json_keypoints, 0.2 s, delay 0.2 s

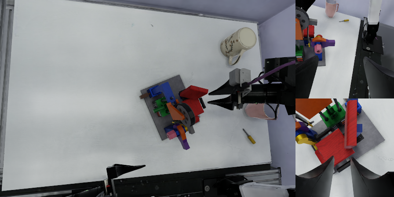R 363 -149 186, 7 79 -61, 97 -19 -15, 27. L 142 108 277, 21 -98 5, -96 -19 19, 76. Camera 297 199 700, 12 -23 -97, -2 -97 23
{"right": {"points": [355.2, -244.2, 258.7, 340.3, -144.8, 189.1, 385.8, -154.0, 182.1]}, "left": {"points": [117.2, 225.2, 271.2, 95.7, 98.6, 286.2, 188.4, 117.3, 267.9]}}

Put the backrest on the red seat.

{"right": {"points": [347.0, -247.1, 262.2, 330.4, -146.5, 194.7, 376.5, -155.6, 186.5]}, "left": {"points": [117.1, 225.2, 271.2, 95.6, 98.6, 286.3, 188.2, 117.3, 267.6]}}
